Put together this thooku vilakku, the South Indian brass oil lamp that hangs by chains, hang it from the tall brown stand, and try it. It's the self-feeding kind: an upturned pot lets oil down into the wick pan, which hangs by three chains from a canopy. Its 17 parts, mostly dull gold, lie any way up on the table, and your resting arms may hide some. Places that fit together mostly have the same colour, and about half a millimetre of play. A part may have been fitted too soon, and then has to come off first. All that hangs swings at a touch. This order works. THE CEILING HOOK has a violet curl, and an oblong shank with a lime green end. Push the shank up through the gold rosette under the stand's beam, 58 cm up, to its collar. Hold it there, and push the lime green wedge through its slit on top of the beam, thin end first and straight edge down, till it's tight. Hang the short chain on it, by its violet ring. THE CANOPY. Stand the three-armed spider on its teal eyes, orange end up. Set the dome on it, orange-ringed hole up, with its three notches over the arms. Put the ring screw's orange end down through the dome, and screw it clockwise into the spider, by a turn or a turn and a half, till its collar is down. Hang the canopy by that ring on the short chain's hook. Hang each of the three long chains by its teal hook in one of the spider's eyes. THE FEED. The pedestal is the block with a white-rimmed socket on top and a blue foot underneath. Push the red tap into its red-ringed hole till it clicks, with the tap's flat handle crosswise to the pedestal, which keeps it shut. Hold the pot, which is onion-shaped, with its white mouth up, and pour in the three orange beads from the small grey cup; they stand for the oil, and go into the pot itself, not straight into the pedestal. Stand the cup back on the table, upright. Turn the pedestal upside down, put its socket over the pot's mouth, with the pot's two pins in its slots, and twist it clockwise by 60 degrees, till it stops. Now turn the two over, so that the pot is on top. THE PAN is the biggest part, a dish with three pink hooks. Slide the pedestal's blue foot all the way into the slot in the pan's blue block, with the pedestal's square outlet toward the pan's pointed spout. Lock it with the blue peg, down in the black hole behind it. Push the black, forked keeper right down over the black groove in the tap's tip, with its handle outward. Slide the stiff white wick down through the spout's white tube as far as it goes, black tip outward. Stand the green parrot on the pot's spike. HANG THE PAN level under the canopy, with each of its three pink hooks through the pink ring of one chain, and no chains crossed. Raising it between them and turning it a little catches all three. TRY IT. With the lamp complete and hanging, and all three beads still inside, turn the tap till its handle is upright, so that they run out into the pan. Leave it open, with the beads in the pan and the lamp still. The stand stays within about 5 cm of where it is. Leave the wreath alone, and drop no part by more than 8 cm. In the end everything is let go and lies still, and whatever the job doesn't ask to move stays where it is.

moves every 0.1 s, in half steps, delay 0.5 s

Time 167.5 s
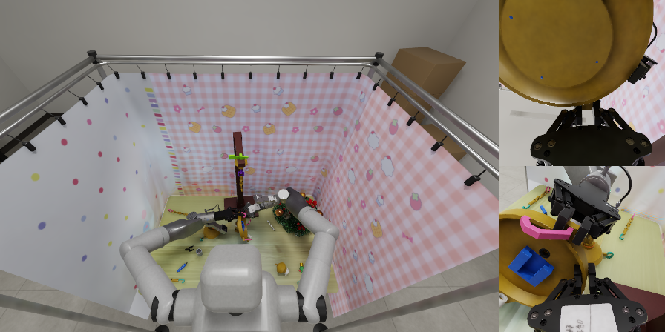C547 R495752390408528473467481592008e587704342 L499736384598480506498523597012e393711324

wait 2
L500502500498500502514
L500502500498500502512
L500502502500500500510
R502498504 L498504500
R502498504 L500504498
R502498504
R502500504
L482504499
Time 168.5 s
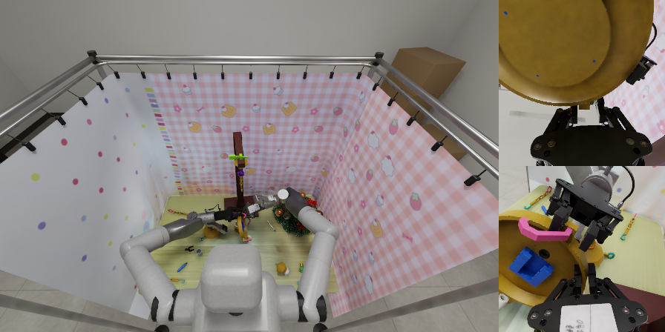C547 R494752389408528472466481592008e587703342 L499736384598480506498523597022e393711324

L468508499
L464510502
L478506501
L482504501
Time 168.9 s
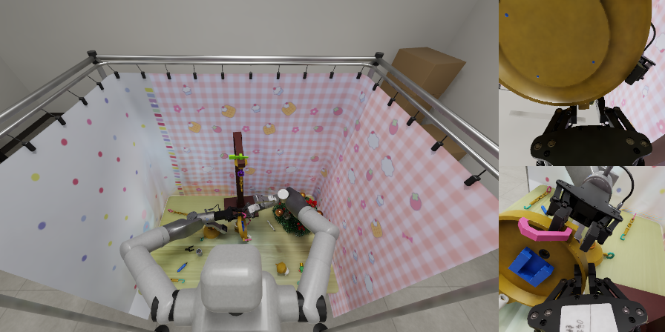C547 R494752390408529472466481592008e587703342 L499736384598480506498523597023e393711324

L482504499
L480506501
L482504501
L484504501
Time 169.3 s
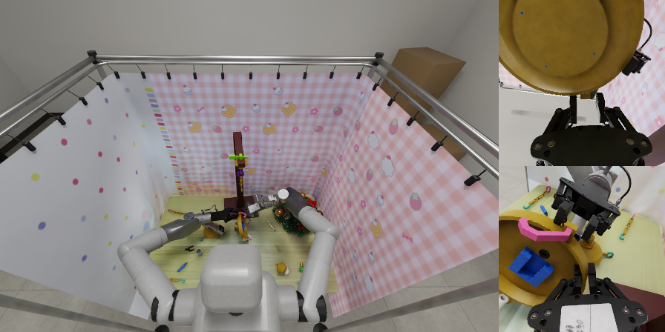C547 R495752390408529472466481592008e587703342 L494737383598480506499523597023e391711322

L484504501
L484504501
L488504501
L494502502
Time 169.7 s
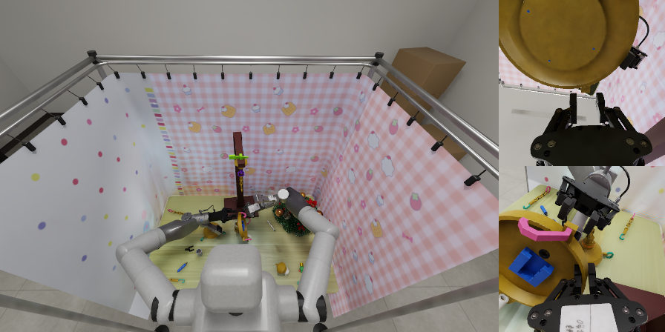C547 R495752390408528472466481592008e587703342 L491738383598480506499523597023e390711321

hold
hold
hold
R504510490510490492492 L486510507486502509528
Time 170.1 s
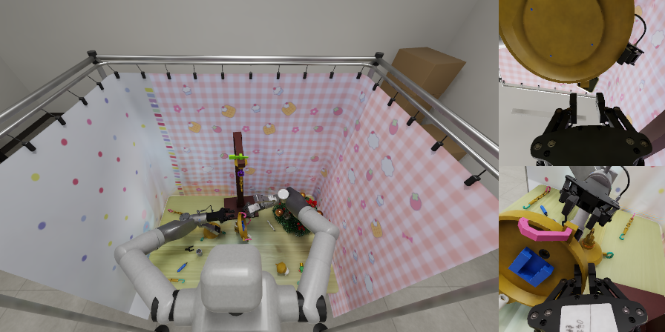C547 R495752390408528472467481592008e587703342 L489738383598480506499523597023e390711320

R509520480519478485492 L475520511471504517528
R507522476523472481492 L469516517467502519518
R505522476523472481492 L471516515467504517500
R507522476523474481492 L471518515469502519500
R507524476523474481492 L471520513469502521500
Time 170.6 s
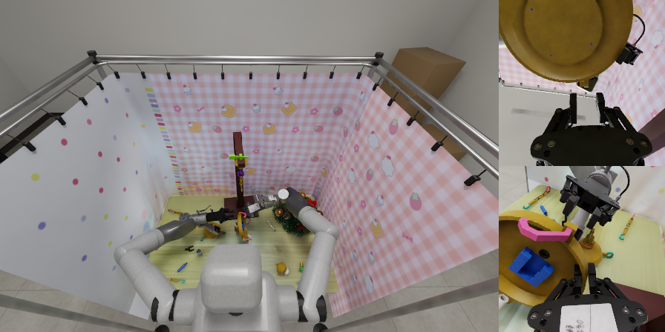C547 R495752389409530472465480592008e587703342 L488739383598481506499525597028e389711320

R505522476521472481492 L470516509469500523500
R505522476521472481492e469456511 L470516505471498523500
R505522476523472481492e470450507 L470516501473496525500
R509526474523472479492 L470516497473496525500
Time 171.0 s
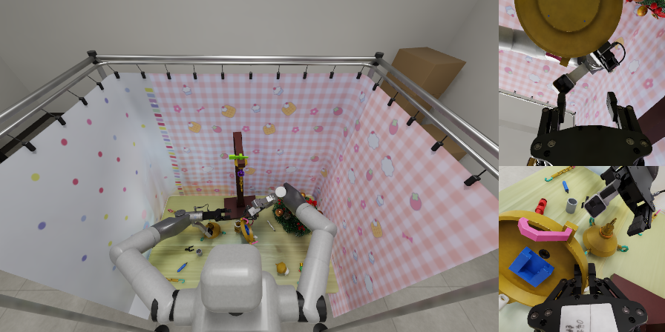C547 R498757385420546462447472580008e583699344 L483744385600496506497548588051e388706319

R509524474523472481492 L470514493475496527500
R509524474523472481492 L470516491475494527500
R509522476523474481492 L471514487475494527500
R507522474521472479492 L471514485475492529500
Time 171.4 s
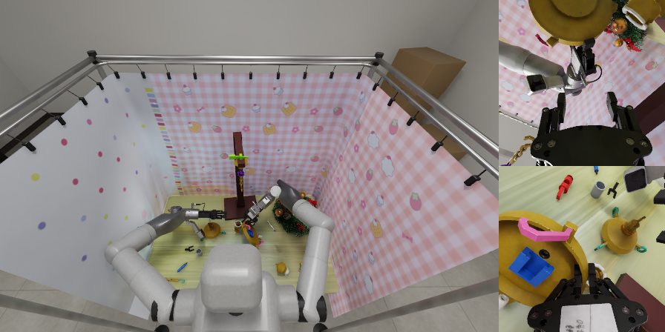C547 R500762381434562457429469563008e580693345 L477748386599513505487566574051e386701318

R509522474521472479492 L471514487477492529500
R507522476523472481492 L471514485477492527500
R509522476523472481492 L471516485477490527500
R509522474521472481492 L471518483477490527500
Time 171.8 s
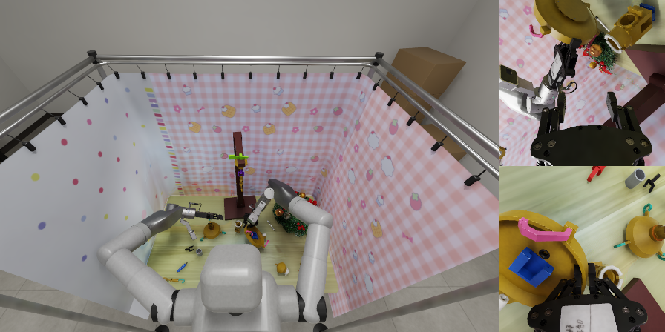C547 R503768376452577458415470543008e576686345 L470753384594533504471576558051e384696315

R511522474521472481492 L471518481479490527500
R511524476523474481492 L471520481479488529500
R511524476523474479492 L471520481477488529500
R511522474521472479492e488494501 L471520479477488527500
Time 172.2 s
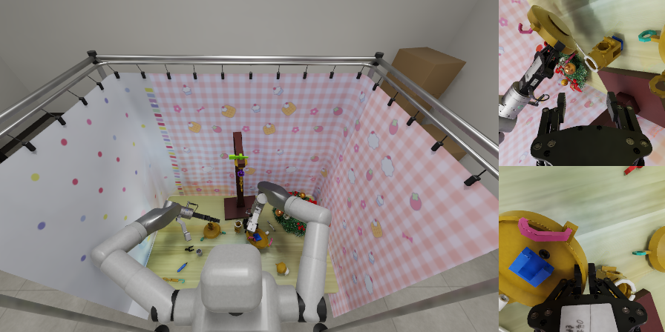C547 R505773372471589464405478522008e573680345 L464757381585553501451577541051e383691312

R511522474521470481492e488498501 L471522479477488527500
R505524472521472483492 L471524479477488527500
R509524474523472481492 L471526477477486527500
R511524474523472479492 L471528475475486527500
